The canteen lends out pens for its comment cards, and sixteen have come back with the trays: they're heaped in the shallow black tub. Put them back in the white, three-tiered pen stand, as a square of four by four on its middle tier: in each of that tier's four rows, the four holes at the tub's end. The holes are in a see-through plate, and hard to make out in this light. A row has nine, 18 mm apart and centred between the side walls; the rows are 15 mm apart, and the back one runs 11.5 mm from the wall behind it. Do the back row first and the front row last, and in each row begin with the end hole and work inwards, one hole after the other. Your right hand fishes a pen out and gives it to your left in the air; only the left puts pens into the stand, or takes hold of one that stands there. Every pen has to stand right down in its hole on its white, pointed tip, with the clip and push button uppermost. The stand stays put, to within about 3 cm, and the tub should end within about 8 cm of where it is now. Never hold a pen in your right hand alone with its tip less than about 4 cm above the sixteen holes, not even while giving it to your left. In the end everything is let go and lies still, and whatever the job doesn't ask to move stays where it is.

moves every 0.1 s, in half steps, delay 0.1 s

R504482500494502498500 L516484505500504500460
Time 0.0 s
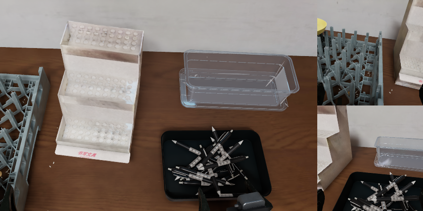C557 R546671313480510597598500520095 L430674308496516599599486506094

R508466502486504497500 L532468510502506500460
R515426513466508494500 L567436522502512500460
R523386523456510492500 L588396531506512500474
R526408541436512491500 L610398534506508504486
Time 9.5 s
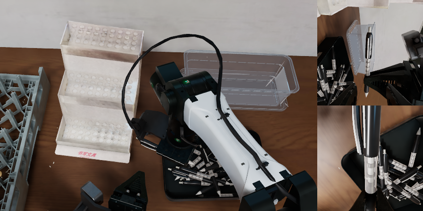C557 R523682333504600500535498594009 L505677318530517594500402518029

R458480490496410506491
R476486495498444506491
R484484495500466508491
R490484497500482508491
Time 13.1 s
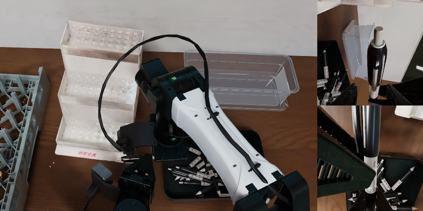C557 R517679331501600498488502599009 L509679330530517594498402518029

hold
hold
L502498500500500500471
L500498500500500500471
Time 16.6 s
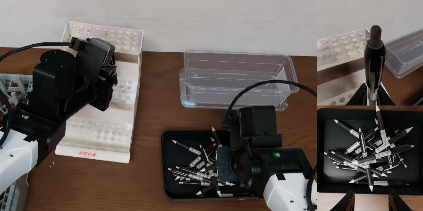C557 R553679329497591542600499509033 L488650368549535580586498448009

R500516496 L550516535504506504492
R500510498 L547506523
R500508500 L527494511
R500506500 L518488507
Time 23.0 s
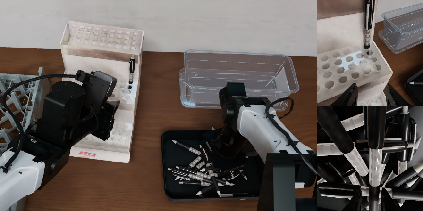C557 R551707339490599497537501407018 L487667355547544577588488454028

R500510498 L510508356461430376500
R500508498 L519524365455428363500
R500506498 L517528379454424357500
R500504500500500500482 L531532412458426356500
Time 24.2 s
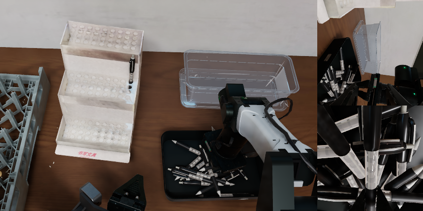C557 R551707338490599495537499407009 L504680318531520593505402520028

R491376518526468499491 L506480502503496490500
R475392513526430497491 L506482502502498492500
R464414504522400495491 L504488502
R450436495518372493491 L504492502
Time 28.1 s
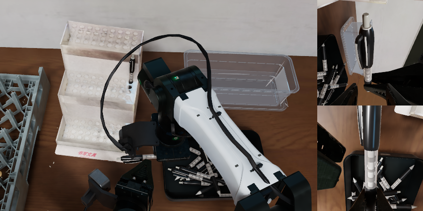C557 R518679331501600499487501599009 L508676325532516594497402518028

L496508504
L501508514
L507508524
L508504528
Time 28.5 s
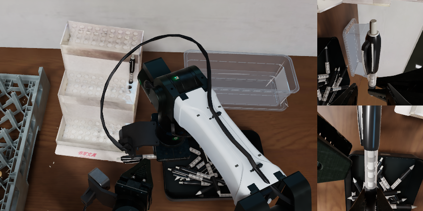C557 R518679331501600499487501599009 L508678326531517594497402519028

L509500525
L507498514
L506500506
hold
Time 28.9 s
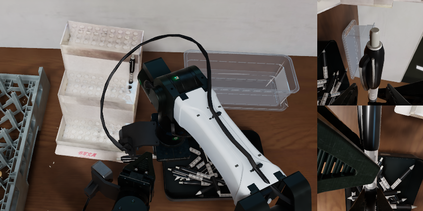C557 R518679331501600499487501599009 L509678330531517594497402519028

hold
L500498500502500498472
L500498500500500498472
L500500500500500500492
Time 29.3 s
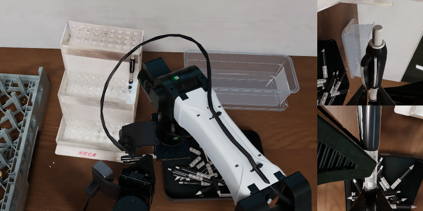C557 R518679331501600499487501599009 L509678330531517594497402518009

L500498500500500500492
L498498500500500500492
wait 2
R500500498500500500515
R500500498500500500515
R500500498500500500512
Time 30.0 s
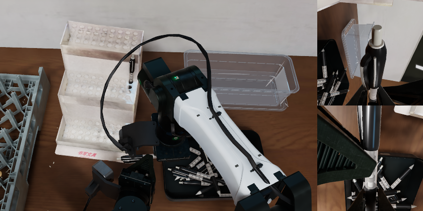C557 R518679331501600499487501599017 L509679330531517594497402518009

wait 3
R502488498504500502500
R502474496508500504500
R514460493514514509500 L488498497
R526454491519528511500 L478498493
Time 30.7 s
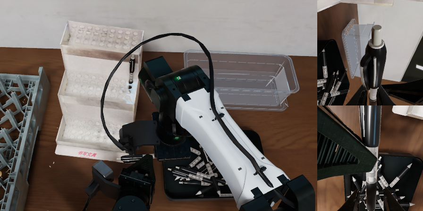C557 R518676331499600501488498599023 L509679330531517594497402519009

R550476493521562515510 L454486498503504516492
R572498496519590517510 L436480503506510532492
R594524495513616523505 L429458524517520563492
R600536495511630527500 L438444537523532589492
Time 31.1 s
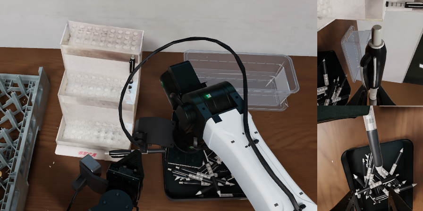C557 R525671330493598518517484597032 L501675332530518594506402517009

R604540494510636533500 L452438541532546610492
R603538491510638537500 L469422546540556618492
R599538491510634541500 L481408549547566623492
R595538491510628543500 L485406549551570625492
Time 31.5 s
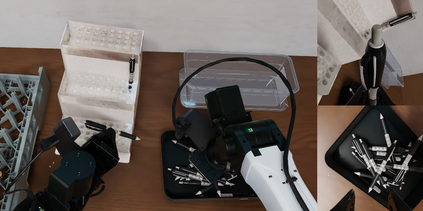C557 R543677329493594535582485556032 L486666342534530589564423501009

R575532492506604536500 L487410553555572623492
R554526493502580530500 L489412557560574619492
R530518498501548520500 L502426576555568601492
R516514499499528512500 L513448593546558585492
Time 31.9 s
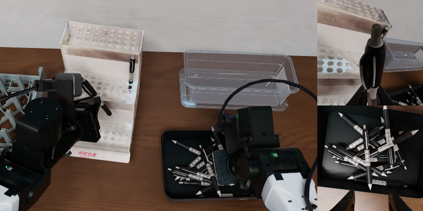C557 R552680328497591541599497514032 L480650354544532584589474464009

R508512498498514506500 L535488596527542558492
R508510500498508504500 L547510593516530535492
R508510500498506502500 L560524579509518519492
R506510500 L562534567503510510492
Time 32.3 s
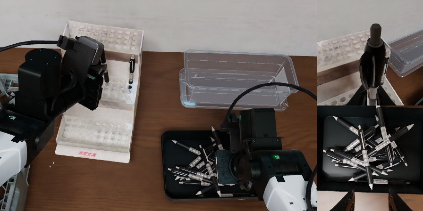C557 R553680328497591542600499509032 L484649370550534580585500447009

R504510500 L553532549502506504492
R504508500 L548522537
R502506500 L531512524
R500506500 L519504517
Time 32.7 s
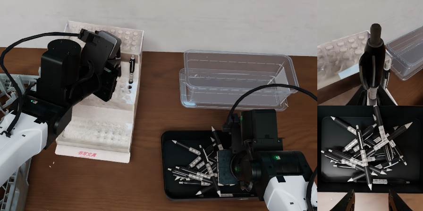C557 R553681328497591542600500507032 L490653375552535578583501445009

R500506500 L515504513
R500504500 L515506511
L513508511
L514510509
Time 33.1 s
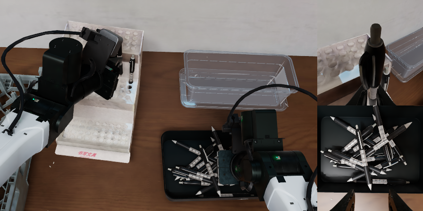C557 R554681328497591542600500507032 L490652376552534578583501445009

L512510507
L508506504
L502500504
hold
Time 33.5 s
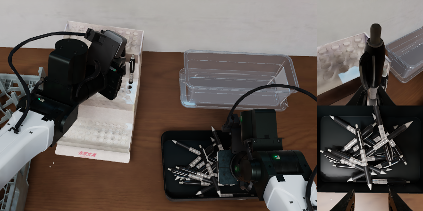C557 R554681328497591541600500507032 L492654376552535578583501445009

hold
hold
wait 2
R493534510480486495500 L498508500498498502492
R487570521461474488500 L496516498494498502492
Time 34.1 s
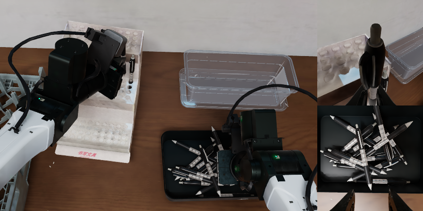C557 R553683328497592538600500508032 L492653377551535579583502445009

R483594527451462485500 L498514498
R482590529455458486500 L498514498
R485546523474466491500 L500512498
R487510519492476494500 L498510498
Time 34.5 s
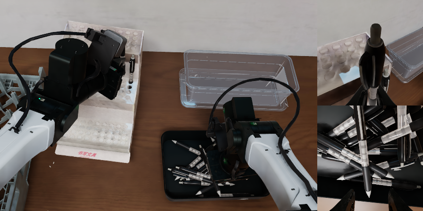C557 R552701330499600508597499523032 L492654377551535579584502445009

R491484518504486496500 L500510498
R491482516506490496500 L500508498
R493484512506492498500 L500512500
R493486510504492498500 L500514500496500502492
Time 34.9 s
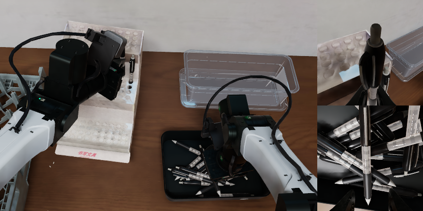C557 R552701331499600508596499527032 L492655377551536578584501445009

R496488508504494498500 L502528502494500502492
R498490508 L502538504492500504492
R498494504 L504550508490500503492
R500494502 L504558508490500503492
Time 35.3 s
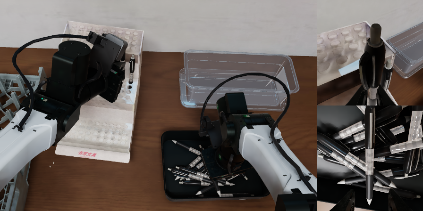C557 R551700332499600509595499530032 L492660377550540577584501445009

L504556506490500503492
L502552504490500503492
L502536502492500502492
L502524500
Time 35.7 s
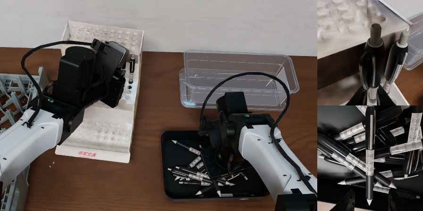C557 R551699332499600509595498530032 L492669379549545575584499446009

L502510500
L500506498
hold
L500504498
hold
L500504498
L500504498
L500504498
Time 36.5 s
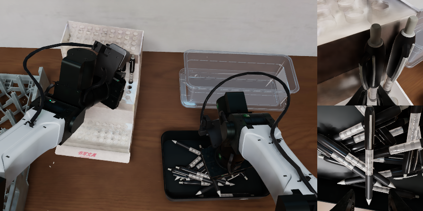C557 R551699332499600509595498530032 L492670379548546574584499446009

L500504498
L500504498
L500504498
L500504498
L500504498
R500516496494502500491 L500504498498500500514
R500530492488502499491 L500504498498500500506
R501552486480500497495 L500504498
R503574480474500497500 L500504498
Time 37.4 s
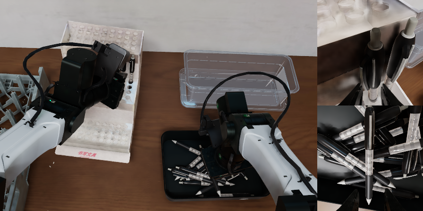C557 R551700332499600509595498530024 L492670379548546574584499446017

R503572480474500497500 L496502492
R501558480478502499500 L493500486
R501538486486502499500 L476492459
R501530490490500499500 L463474436
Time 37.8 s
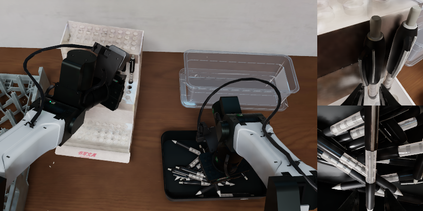C557 R551706330500600500595500530024 L492673377548548573584498446015

R501526490490500499500 L451438405503494490514
R501526488490500499500 L446418383501488478514
R501526490490502499500 L459430370493468450506
R501526490490502499500 L475452364482450425500
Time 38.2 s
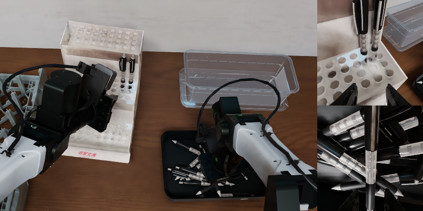C557 R551707330500600499595500530024 L486669361548547574586492449028

R500522492492500500500 L500490360467436400500
R500512496 L518516359458428384500
R500506496498500500475 L525528371455424371500
R500504498498500500475 L522532385455420363500
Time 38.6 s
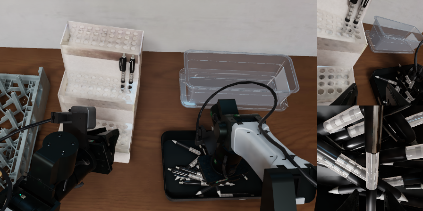C557 R551709329501600496595501530009 L492668332548534581578441478028

R500502498498500500491 L535538416457422362500
R500502498498500500491 L543544440459424362500
R500494502504500500491 L529546474466436388500
R500484506506500500491 L513548489471446414500
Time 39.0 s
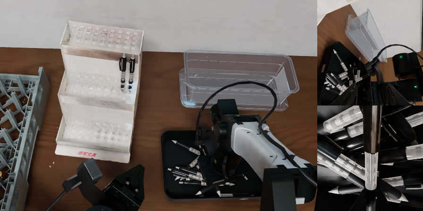C557 R551709329501600496595501530009 L506675318542520588525404510028

R498454506512500501491 L488520503485460447500
R497424512518500501491 L486500507494472470500
R483392515520484503491 L485482509501482482500
R471370518522466503491 L494482508503490488500
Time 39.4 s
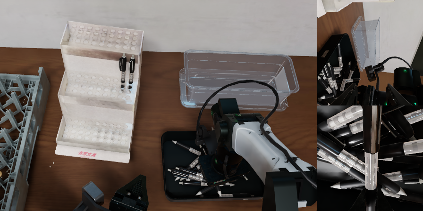C557 R551706328501600496595501531009 L505679317533520592504402520028

R441378523518428503491 L498484506502494494500
R419392518512398501491 L500488504502494496500
R401412513508372500491 L500488504
R395428510506358500491 L502488504
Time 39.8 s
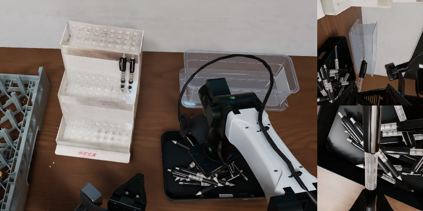C557 R539687330501600500573500568009 L505678318530518594500402519028

R395450508500356500491 L502494502
R396466506498358500491 L502496500
R418476506498384500491
R440478505500410502491
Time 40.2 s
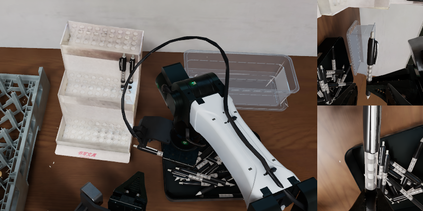C557 R523681331501600499519501598009 L505677318529517594499402518028

R470482504502444502491
R488488503502468502491
R496492502502484502491
R498492502500490502491
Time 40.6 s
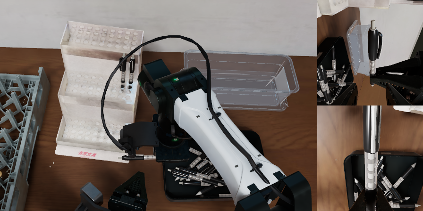C557 R518680331501600499491502600009 L505677318529517594499402518028

R498492502500494502491
R496492502
R498494502
R498496500
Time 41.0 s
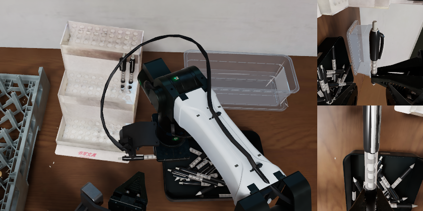C557 R518679331501600499488501599009 L505677318529517594499402518028

hold
hold
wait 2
L512500531500502498500
L525502563500504496500
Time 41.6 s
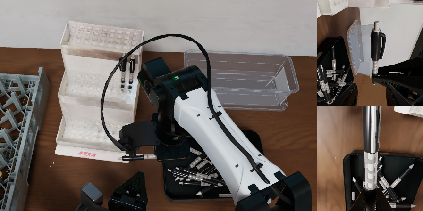C557 R518679331501600499488501599009 L505676318529517594498402518028

L521508555
L512514529
L506512506500506502500
L504508504
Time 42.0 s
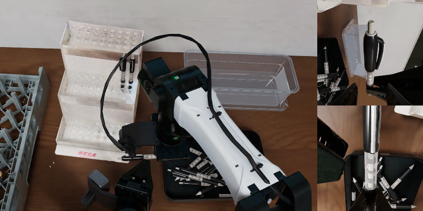C557 R518679331501600498488502599009 L508676325530516594496402518028

L502510504
L500512506
L498508506
L498504504
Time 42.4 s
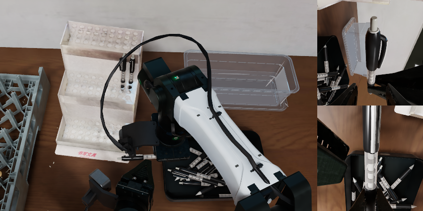C557 R518679331501600498488502599009 L508677325531516594497402518028

L503504512
L507504522
L508506528
L511502527
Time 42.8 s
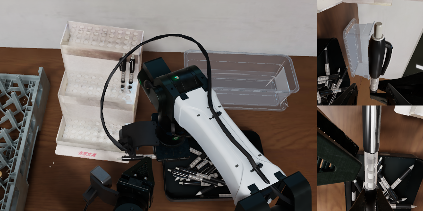C557 R518679331501600498488502599009 L509678328531517594498402518028

L507500516
L506498506
L502498502
hold
